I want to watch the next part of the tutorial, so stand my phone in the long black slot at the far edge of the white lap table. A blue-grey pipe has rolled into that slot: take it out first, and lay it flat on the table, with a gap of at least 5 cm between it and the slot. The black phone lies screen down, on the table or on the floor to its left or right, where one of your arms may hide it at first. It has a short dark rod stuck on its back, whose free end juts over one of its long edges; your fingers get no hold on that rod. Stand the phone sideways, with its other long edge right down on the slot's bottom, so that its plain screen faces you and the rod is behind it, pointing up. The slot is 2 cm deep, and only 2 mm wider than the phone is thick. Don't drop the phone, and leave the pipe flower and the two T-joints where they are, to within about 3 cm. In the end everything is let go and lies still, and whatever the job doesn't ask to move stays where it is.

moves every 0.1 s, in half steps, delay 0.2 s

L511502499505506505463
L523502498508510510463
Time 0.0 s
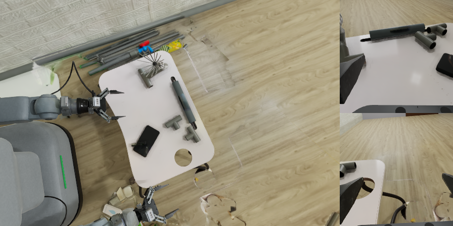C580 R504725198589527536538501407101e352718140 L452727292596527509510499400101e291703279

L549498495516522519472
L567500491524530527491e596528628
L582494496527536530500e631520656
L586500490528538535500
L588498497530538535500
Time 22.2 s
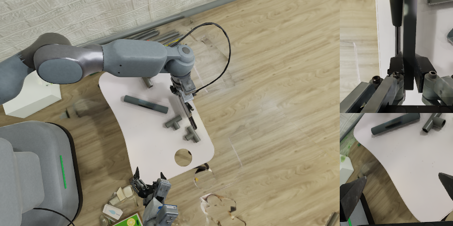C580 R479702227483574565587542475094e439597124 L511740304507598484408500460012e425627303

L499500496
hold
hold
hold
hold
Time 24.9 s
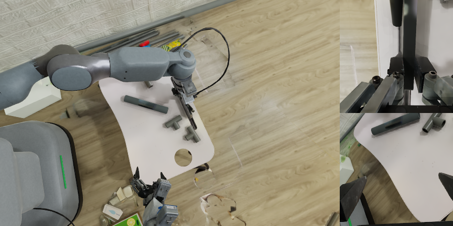C580 R479702227483574565587542475094e439597124 L512749303507598483408499460012e426639301

hold
hold
L499502502500500500526
L499502502500500500526
L499502502500500500521
L499500502500500500506
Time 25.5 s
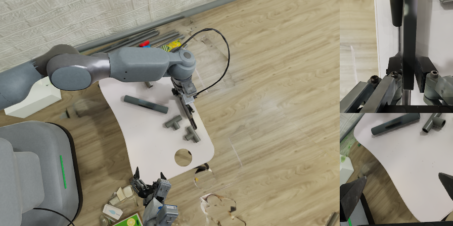C580 R479702227483574565587542475094e439597124 L513749303507598483408500460031e426638301

hold
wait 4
L499490504
L499482504
L498460508
L494446507
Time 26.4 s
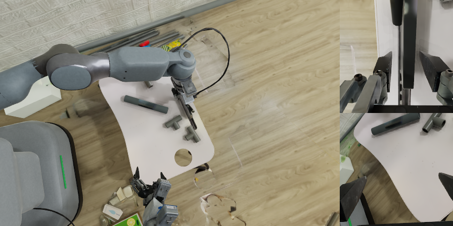C580 R479702227483574565587542475094e439597124 L513748304507598483408500460036e426636302

L489432509
L482428505
L475434501e471442538
L472442496e469450539
L479460486
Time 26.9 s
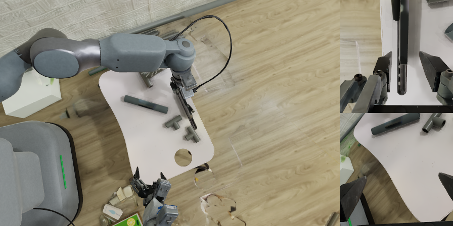C580 R479702227483574565587542475094e439597124 L510732307507599485408501460036e422624307

L485472486
L489488493
L495496496
hold
hold
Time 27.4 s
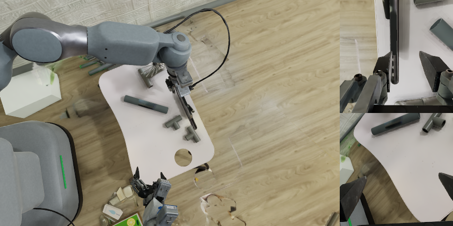C580 R479702227483574565587542475094e439597124 L506726305507598483408500460036e418617312

hold
hold
hold
hold
hold
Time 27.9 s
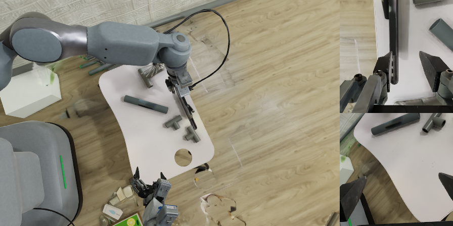C580 R479702227483574565587542475094e439597124 L506726305507598483408500460036e418617312

hold
hold
hold
hold
hold
